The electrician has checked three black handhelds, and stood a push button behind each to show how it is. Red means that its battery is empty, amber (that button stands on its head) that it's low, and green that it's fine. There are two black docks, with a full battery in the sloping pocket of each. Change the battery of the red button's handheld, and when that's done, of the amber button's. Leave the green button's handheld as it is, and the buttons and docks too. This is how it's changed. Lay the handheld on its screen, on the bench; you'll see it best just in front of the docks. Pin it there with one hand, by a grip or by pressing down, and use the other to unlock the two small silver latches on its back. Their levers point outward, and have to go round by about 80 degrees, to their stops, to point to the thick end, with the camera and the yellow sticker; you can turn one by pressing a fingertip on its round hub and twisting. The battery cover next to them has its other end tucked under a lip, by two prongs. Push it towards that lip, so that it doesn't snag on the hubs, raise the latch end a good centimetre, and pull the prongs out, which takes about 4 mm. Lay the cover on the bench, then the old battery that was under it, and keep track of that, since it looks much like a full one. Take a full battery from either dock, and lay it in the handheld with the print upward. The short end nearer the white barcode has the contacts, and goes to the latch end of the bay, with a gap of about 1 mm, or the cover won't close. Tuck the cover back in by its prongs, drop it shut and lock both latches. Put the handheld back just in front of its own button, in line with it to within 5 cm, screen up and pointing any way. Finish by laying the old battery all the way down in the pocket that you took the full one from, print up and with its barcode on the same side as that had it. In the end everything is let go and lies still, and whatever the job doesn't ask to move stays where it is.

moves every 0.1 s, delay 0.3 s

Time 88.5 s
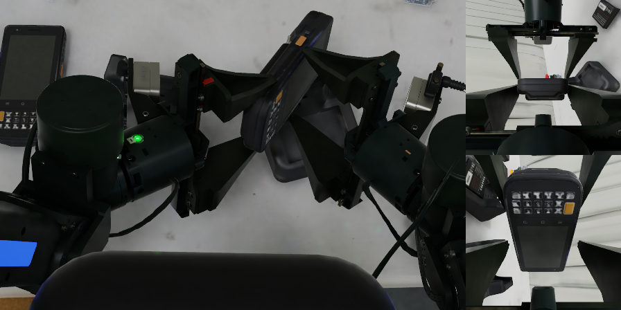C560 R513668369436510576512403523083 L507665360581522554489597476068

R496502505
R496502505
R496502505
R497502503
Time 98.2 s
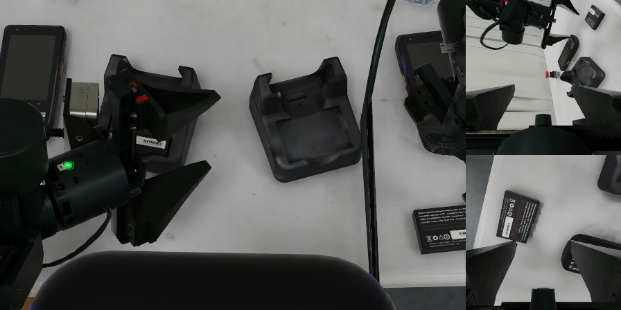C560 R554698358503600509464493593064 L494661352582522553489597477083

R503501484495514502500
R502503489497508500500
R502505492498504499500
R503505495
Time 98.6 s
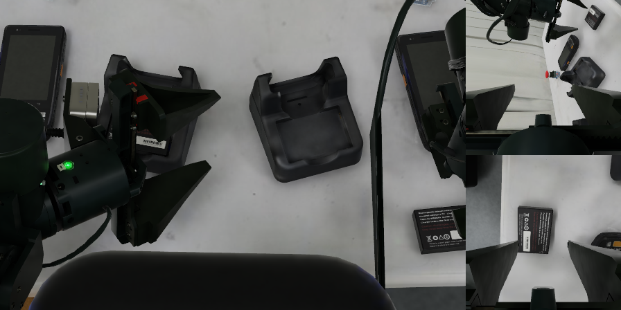C560 R554700353499600502487497599058 L494661352582522553489597477083

R502506496
R502508494
R502508493497500499500
R503505494
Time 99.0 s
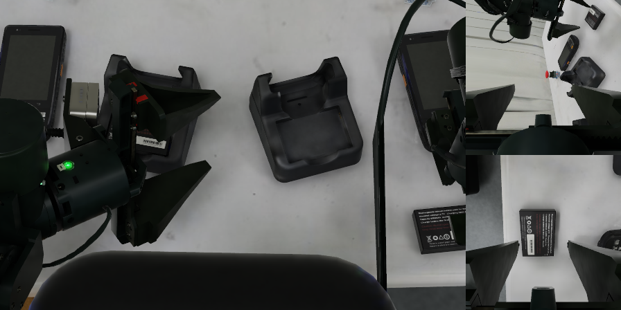C560 R554702353499600503490497599058 L494661352582522553489597477083

R503502495
R503500495
R503499495
R503499495
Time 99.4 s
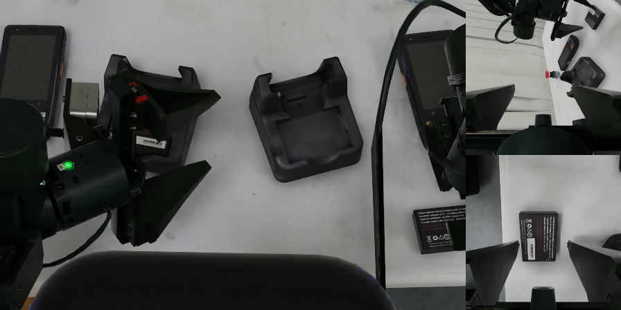C560 R554704352499600502490498599058 L494661352582522553489597477083

R503499495
R502499495
R502500497
R502500498
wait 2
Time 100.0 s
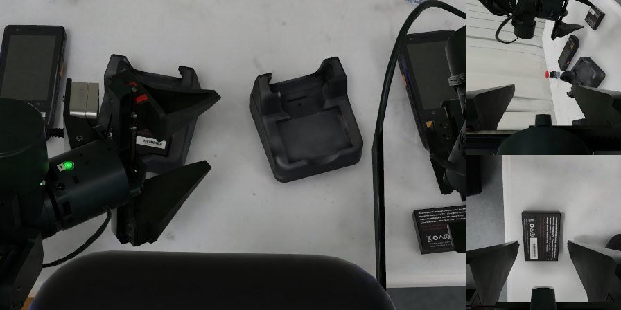C560 R554704351499600501490499600058 L494661352582522553489597477083

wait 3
R500505500
R499511500
R499513501
R499513501
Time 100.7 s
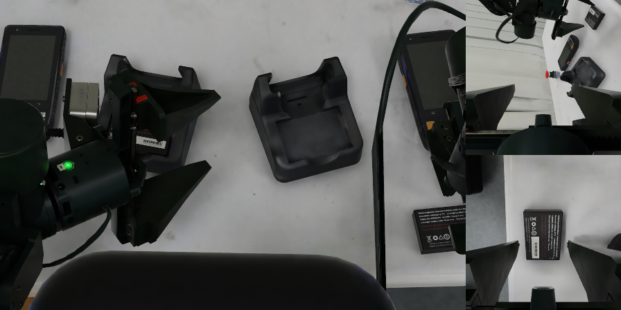C560 R554704351500600500490500600058 L494661352582522553489597477083

R499508502
R500504502
R499502501
R499502501
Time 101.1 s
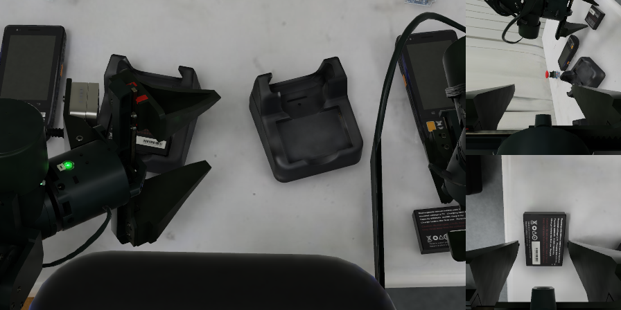C560 R555708351500600500490500600058 L494661352582522553489597477083

R499502501500500499460
R500502501500500499460
R500502501500500500460
R500501501500500500460
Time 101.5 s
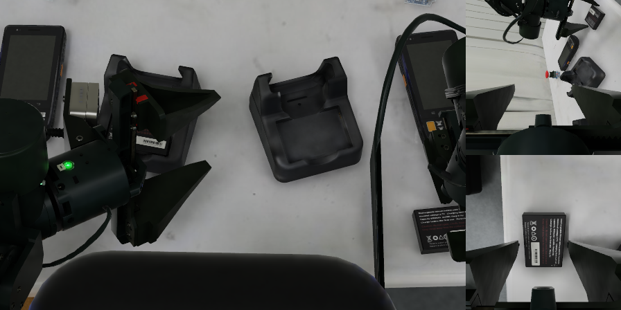C560 R555708351500600500490500600046 L494661352582522553489597477083

R500501501500500500460
R499486500
R498470501
R486461508504498502490
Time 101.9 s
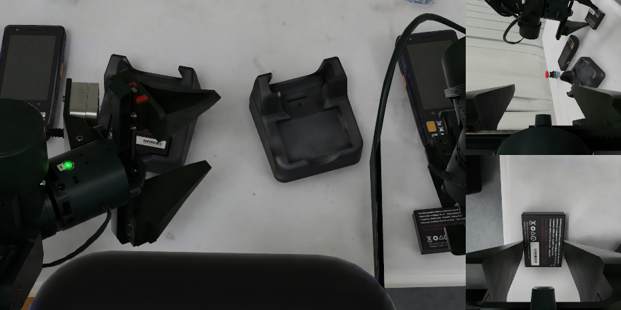C560 R555708351500600500490500600046 L494661352582522553489597477083

R474460516509496503490
R463466520511494505490
R459468523511494507490
R461475525511494507490
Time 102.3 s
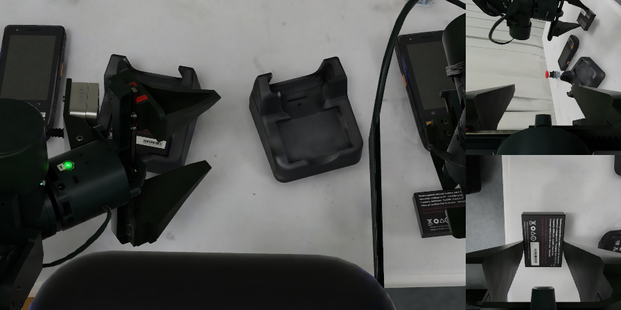C560 R551698354500600505488495599046 L494661352582522553489597477083

R464482524511495506490
R474489518509496505490
R474496520509496505490
R473500521509496506490
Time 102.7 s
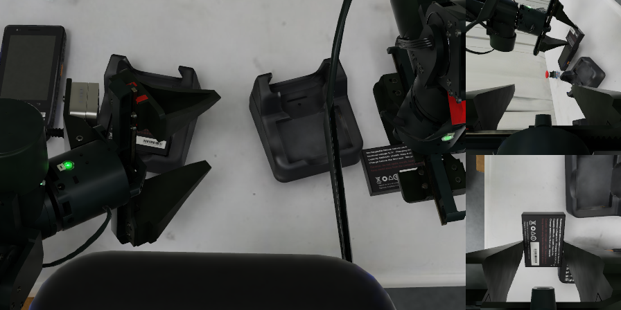C560 R537690361493598517481482597046 L494661352582522553489597477083

R475501520509496505490
R477500518508496505490
R482500516507497504490
R484500514506498504490
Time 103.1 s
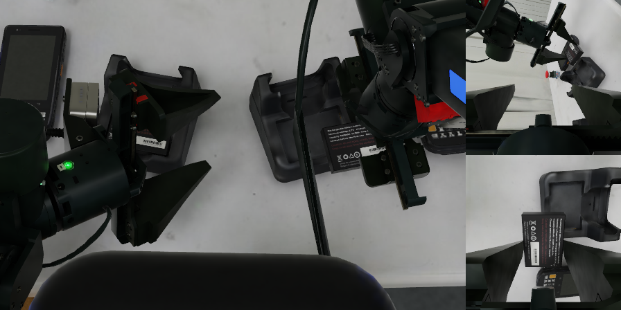C560 R528691367487596525478472594046 L494661352582522553489597477083

R486500512505498503490
R488498510504498503490
R491499508503498503490
R494501507502499502490
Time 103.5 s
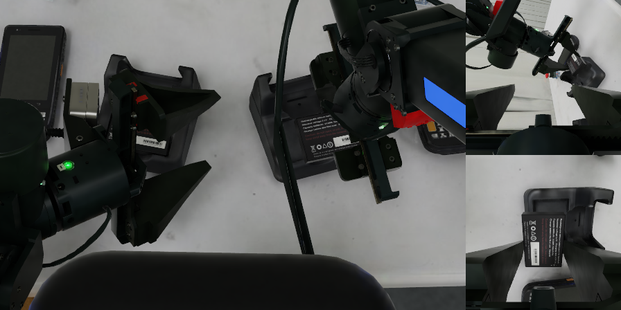C560 R523693371484594530477466591046 L494661352582522553489597477083

R495503506
R495503506
R495501506
R496498505
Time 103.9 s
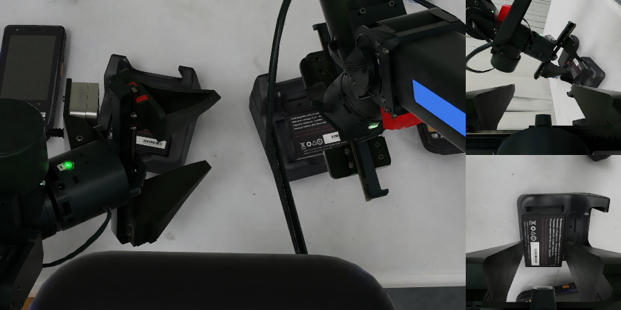C560 R522696373483594531476466591046 L494661352582522553489597477083

R496496504
R497495504
R497495503
R497495503
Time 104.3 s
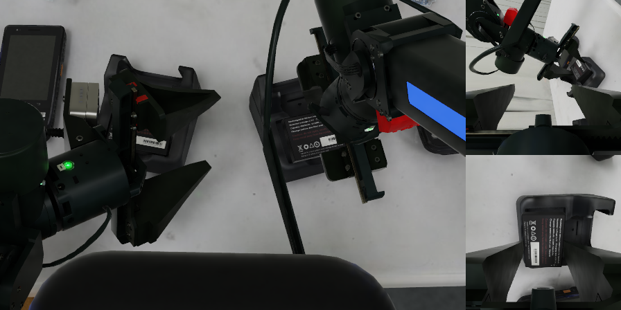C560 R521697373483593531476465591046 L494661352582522553489597477083

R497495503
R497496502
R497497502
R498497501
R499498501
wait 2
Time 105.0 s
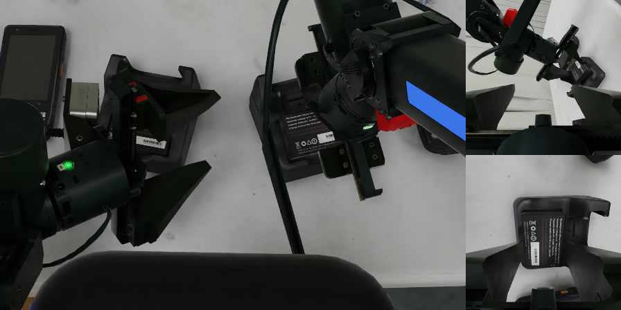C560 R520696374482593532476464590046 L494661352582522553489597477083

R500501501
R500503501
R500505502500499501490
R500507502
R501507500
R502506499
R504505498
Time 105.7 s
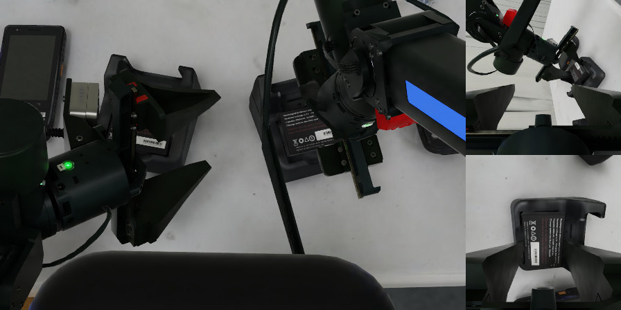C560 R519696375481592533476463590046 L494661352582522553489597477083

R506506497
R507505496
R506503497
R504503498
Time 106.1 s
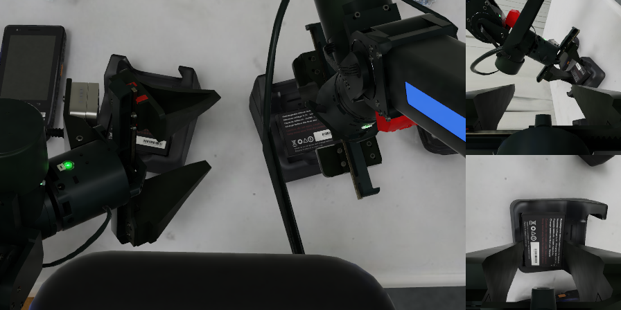C560 R520698374480593532476463590046 L494661352582522553489597477083

R503505498
R502506498
R502507499
R502507499497500497490
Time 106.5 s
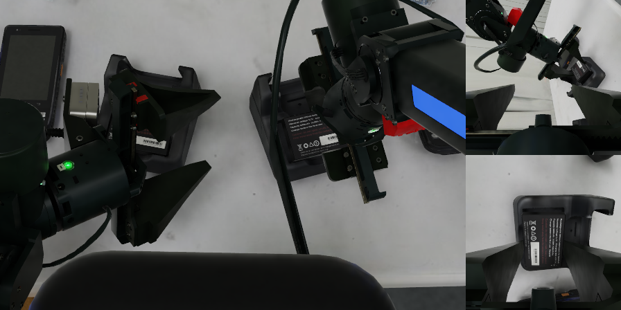C560 R521698374480592533476463590046 L494661352582522553489597477083

R502507499495501495490
R503507498494501494490
R503508497494501493490
R504507496496501495490
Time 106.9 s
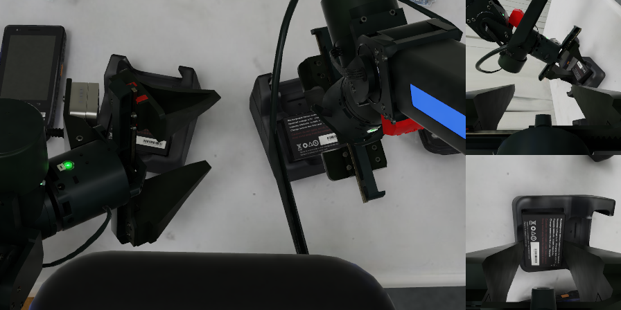C560 R521699375481593531475465590046 L494661352582522553489597477083

R504506496497501497490
R504505497
R503505497
R503505497
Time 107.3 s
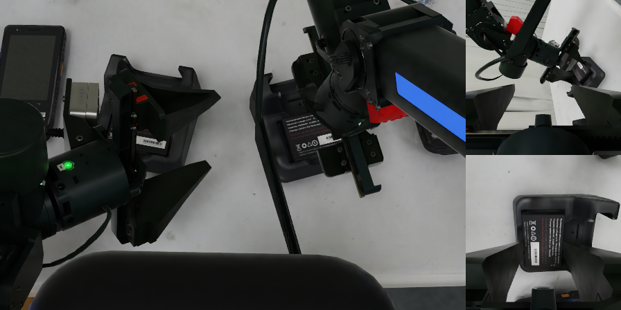C560 R521699375486595528474469591046 L494661352582522553489597477083

R503504498
R502504498
R502503498
R501502499
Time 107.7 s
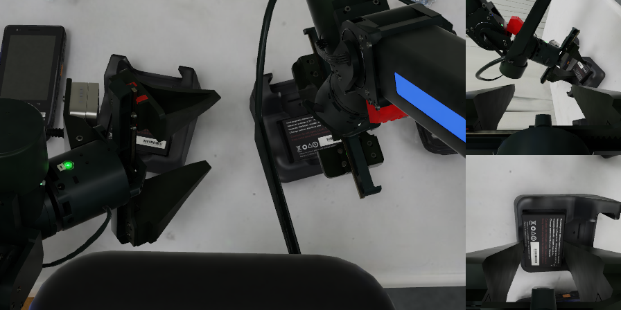C560 R521700374486595528474470592046 L494661352582522553489597477083

R501502499
R501502499
R501502499
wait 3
R501500499500500500514
R501500499500500500507
R502491495500500499505 L486503506501501507500
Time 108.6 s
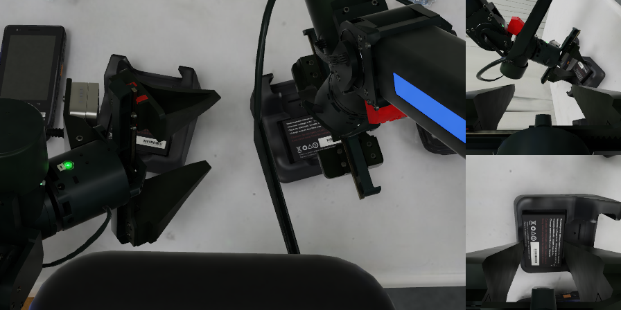C560 R521700374486595528474470592046 L494661352582522553489597477083

R501478494 L472507511501502513500
R501477494 L473507510501503513500
R500476493506497505507 L474509507501504514500
R500477490511494509507 L472509507501506516500
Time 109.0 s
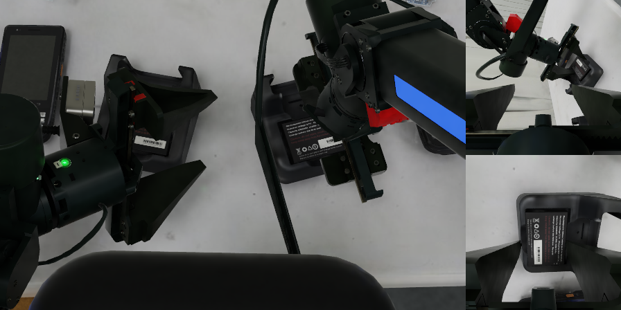C560 R523699372489596526474472592053 L489662354580527553482596477083

R498478495512494509500 L475507507501504513500
R496475499515492510509 L474508506501505514500
R497475494516491511508 L471509508501505515500
R496477495514492510505 L474507507501504513500
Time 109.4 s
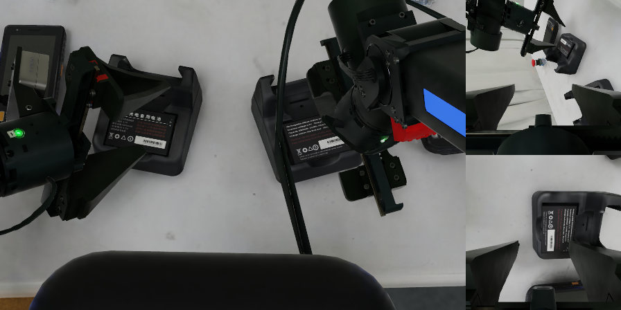C560 R525693368482593531473465590059 L478665358575541551465591478083

R496475498515492510509 L473510506501504514500
R495473494517490511509 L469510509501505516500
R495475496515491510505 L472508508501503514500
R493473498516491510509 L472509508500503514500
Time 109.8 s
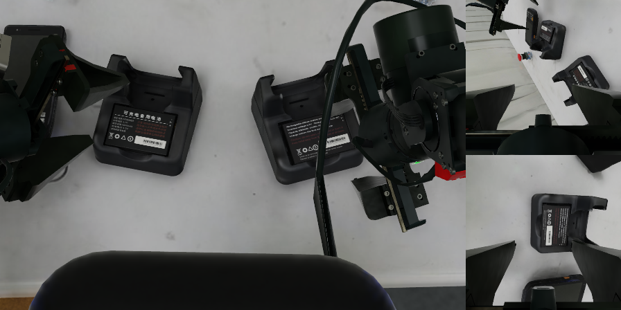C560 R526689363470586541471451582070 L469667361570553548450584481083

R491472494517491511508 L471510511500505516500
R492474496515492510505 L474508510501504513500
R490472498516491510500 L473510510501504514500
R488470495517490511500 L471511513501504516500
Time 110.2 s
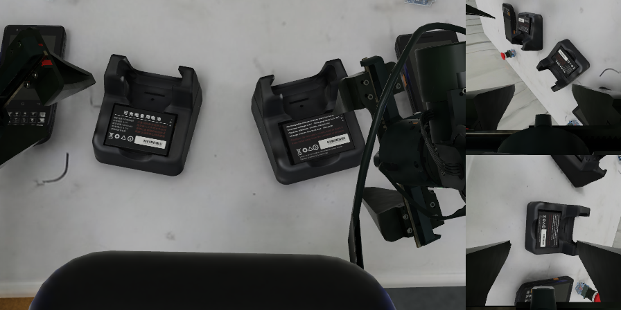C560 R526683359457575550472436572082 L458670365561565546434574484083

R488473496515491509500 L475509512500503513500
R487471497516491509500 L475509512500503514500
R485470495518491510500 L473510516500504515500
R486472496516492509500 L475509514500503513500
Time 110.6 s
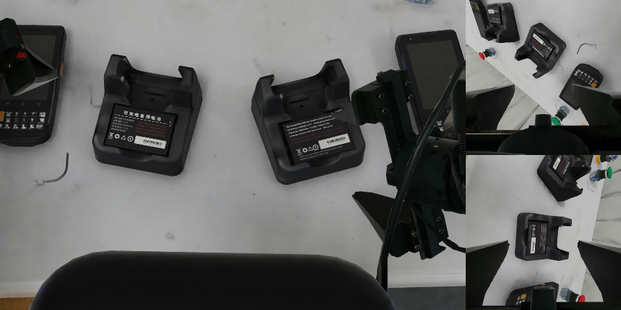C560 R524678356445563555475425561082 L447674370550574545422561487083

R484470496517492510500 L474510513500503513500
R483468494518491511500 L472511516500504515500
R485471495516491510500 L476509514500503513500
R484469495516491510500 L475510513500503514500
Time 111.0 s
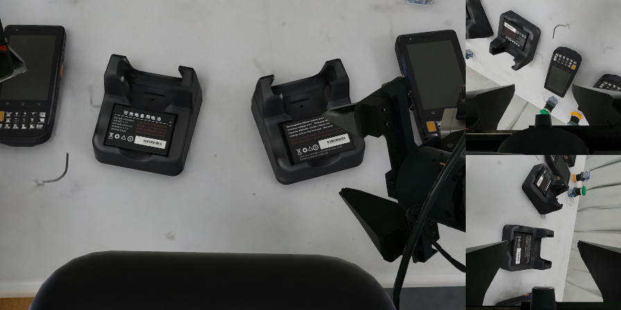C560 R520673353436549559479415548082 L438677376539581543412547491083

R482468492518490510500 L472510516500503515500
R485473493515491509500 L475509514500503513500
R489479496511494506500 L474510513500503513500
R494485498507496503500 L472511516500504515500
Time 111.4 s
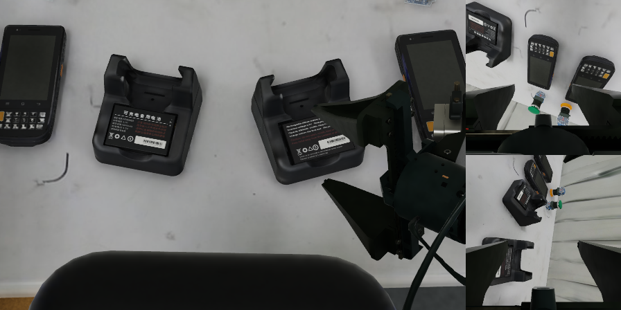C560 R516666351427532560487407533082 L428680382525587543405530495083

R495488497505497501500 L476509514500503513500
R496489497504497501500 L478510512500502512500
R496490498504497501500 L481511513500502511500
R496490498504497501500 L481512513500502510500
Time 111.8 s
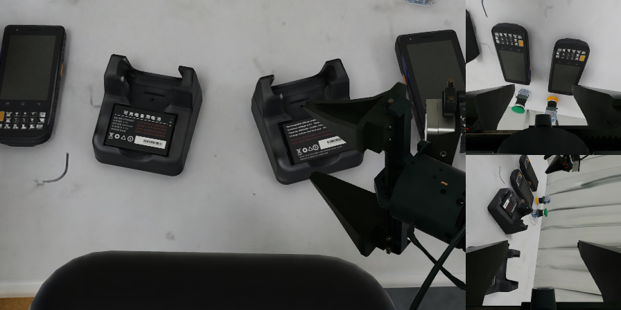C560 R515663351424525560490404528082 L419684388511590543401513499083

R496491499504497501500 L487508508500502506500
R498493499503498500500 L494508506
R499496500 L498510507
R499498500 L499512506
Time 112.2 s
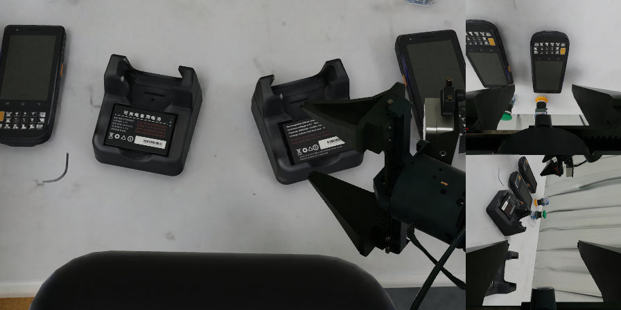C560 R514662350422523559490404526082 L413688392501591542400501501083

L499510505
L499507505
L500507505
L500508504
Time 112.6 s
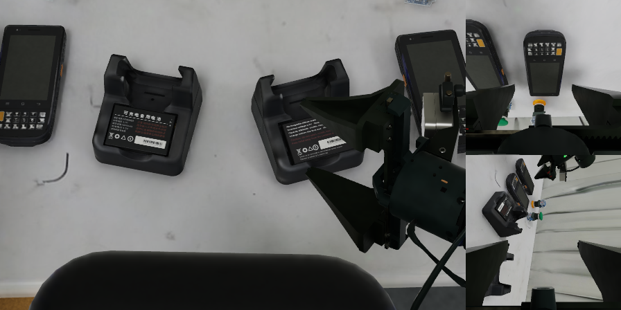C560 R514661350422522558490403524082 L412691394501591542400500502083

L500508504
L500505503
L500502502
hold
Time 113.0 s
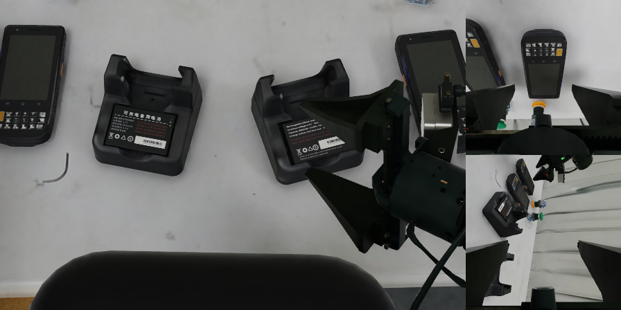C560 R514661350422523558490403524082 L412694395501591542400500502083

hold
L501502500
L501502500
hold
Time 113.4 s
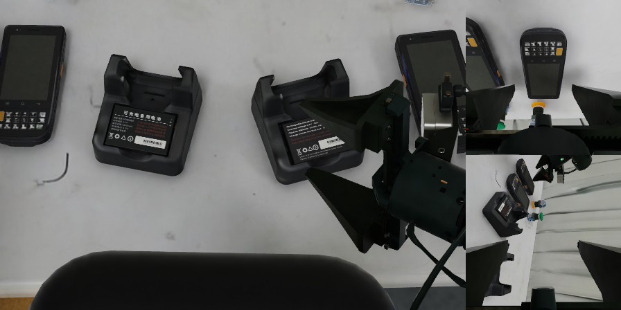C560 R514661350422523558490403524082 L412694395501590543400500502083

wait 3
L500511504
L500522509
L501530512
L501530515
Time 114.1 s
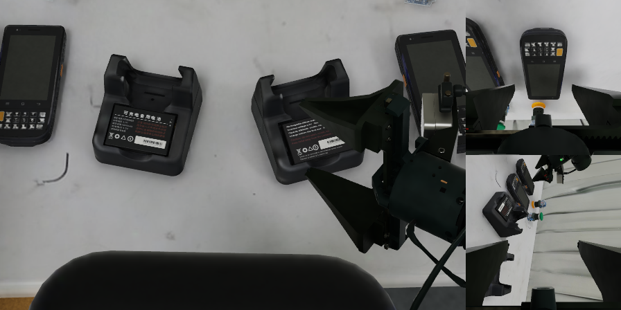C560 R514661350422523558490403524082 L412695396501590543400500502083

L501519512
L500511508
L499502505
L499500503
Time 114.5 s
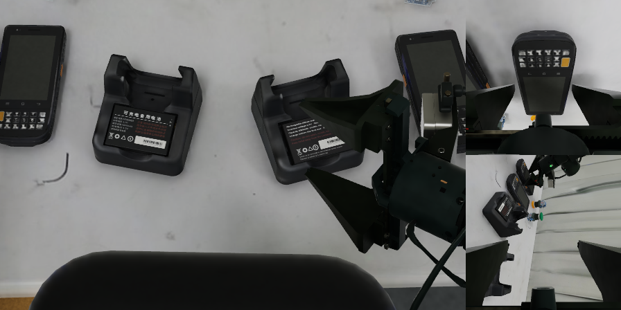C560 R513661350422523558490403524082 L412707400502591541400501502083

L499500501501499500460
L499500501500499500460
L500500500500499500460
L500500500500499500460
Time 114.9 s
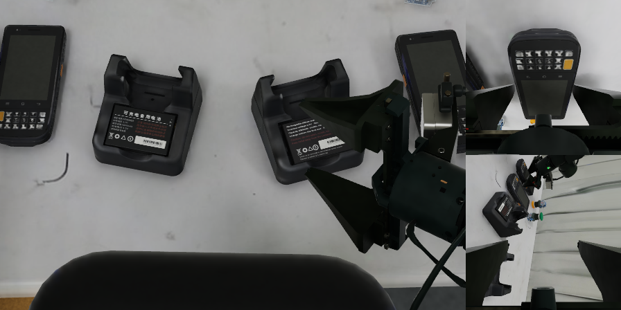C560 R513661350422523558490403524082 L412707401501591542400500502070

L500500500500499500460
L500500500500500500460
L500486499
L500471499
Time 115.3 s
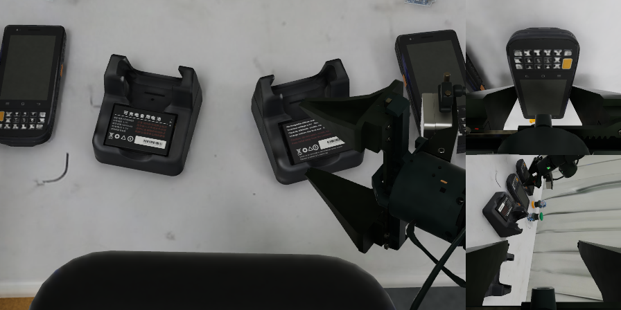C560 R513661350422523558490403524082 L412707401501591542400501501069

L503458494501498494490
L504447494504496489490
L508445490505494483490
L510452484503494479490
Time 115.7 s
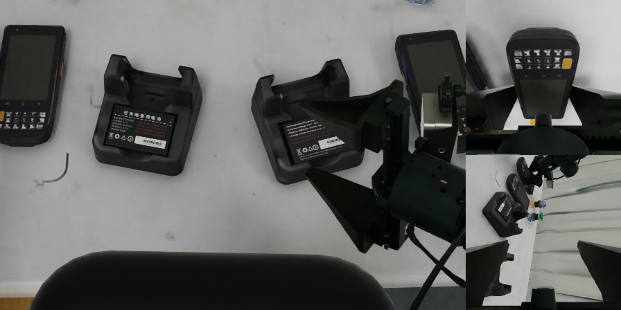C560 R513661350422523558490403524082 L412702399502592539400502501069

L516459482502494477490
L522462483502494477490
L531467486503494477490
L535471488504494477490
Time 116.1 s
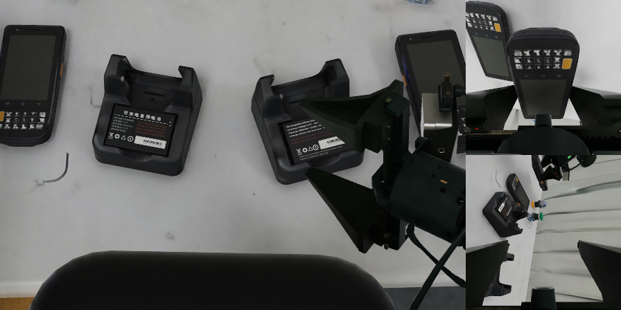C560 R513661350422523558490403524082 L415686393519588543403524492069

L524479496504496485490
L527482498504497485490
L533484497505496483490
L532484497504497485490
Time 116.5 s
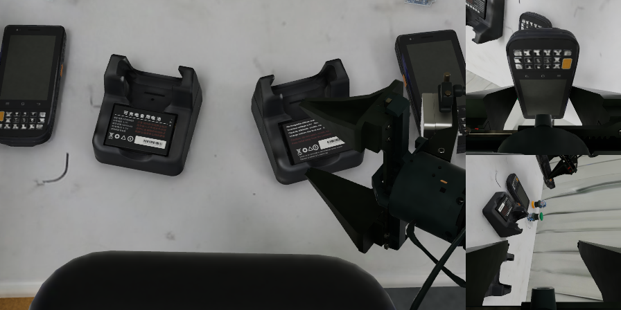C560 R513661350422523558490403524082 L425678387535582546413547484069

L534483499505497484490
L535483497506496483490
L532484497505497484490
L534483498505497484490
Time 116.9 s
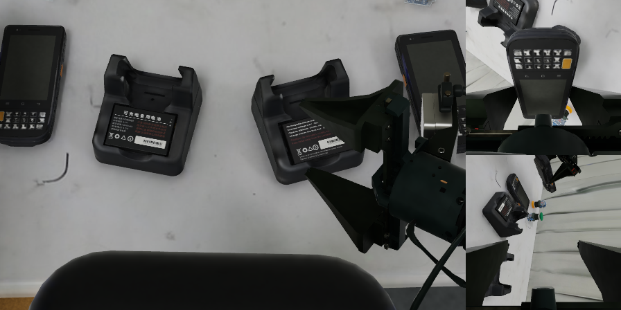C560 R513661350422523558490403524082 L436677385544575549423560479069

L536482498506496482490
L532483498506497484490
L534482498506497484490
L536481498506496483490
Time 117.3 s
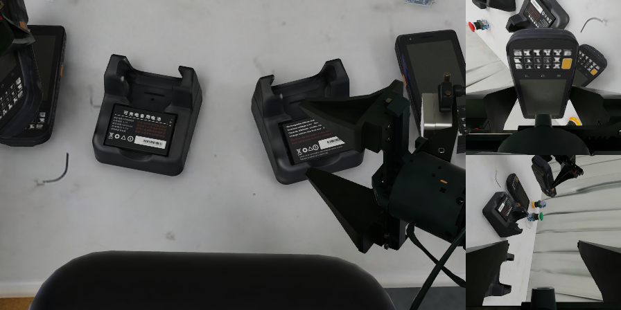C560 R513661350422523558490403524082 L447677381553565554437573474069

L532481498506497484490
L534480497506498483490
L535480497506496482490
L531481498506497485490
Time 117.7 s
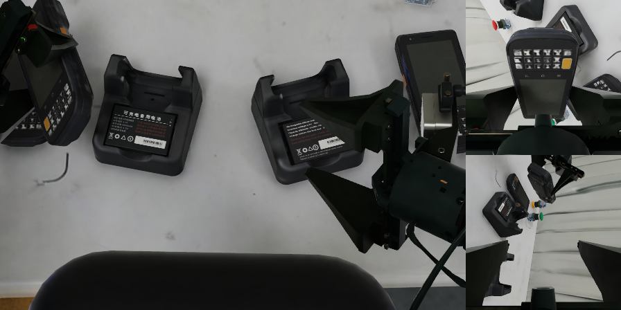C560 R513661350422523558490403524082 L460676378561554558452583472069

L532480498506497484490
L533480497506495483490
L529481498506496485490
L530482498506496485490
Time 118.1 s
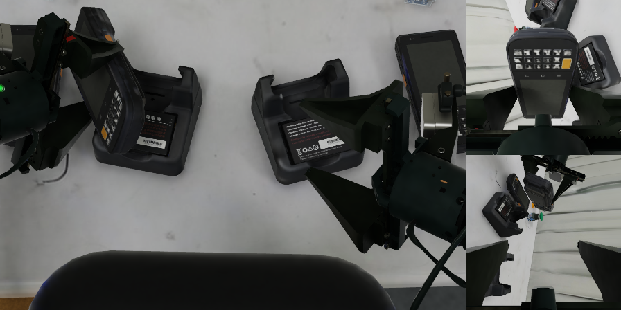C560 R513661350422523558490403524082 L471674376566542562470591470069

L528483498506495485490
L527483498506495486490
L517483500506497491490
L512482502506497492490
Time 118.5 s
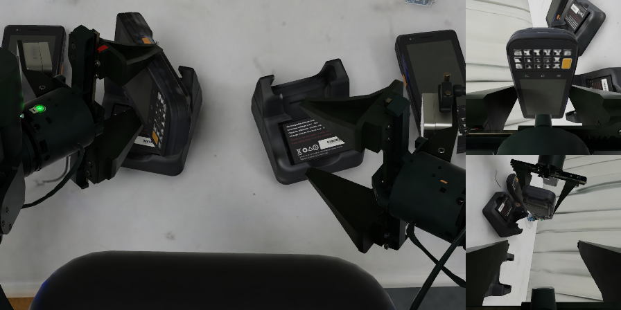C560 R513661350422523558490403524082 L483673373568529567488595470069

L512484501506497492490
L514486499505497492490
L512486499505498493490
L508485501506498494490
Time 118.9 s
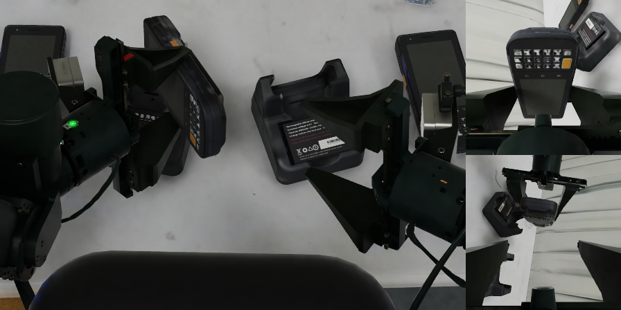C560 R513661350422523558490403524082 L489672372568522570499596471069

L507486502506498495490
L507486501505498495490
L508486500505499495490
L507486501505499495490
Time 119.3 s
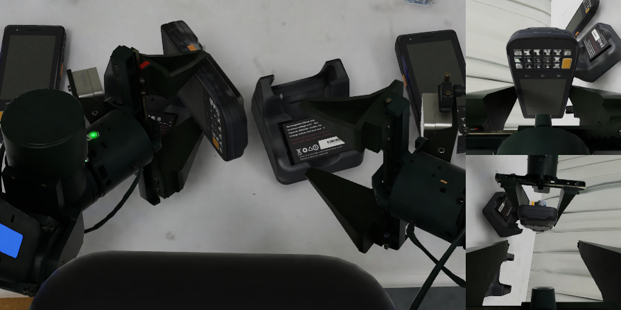C560 R513661350422523558490403524082 L493671372567517572506596472069

L504487501505499497490
L501487502505499498490
L500487503506499499490
L500487503506499499490
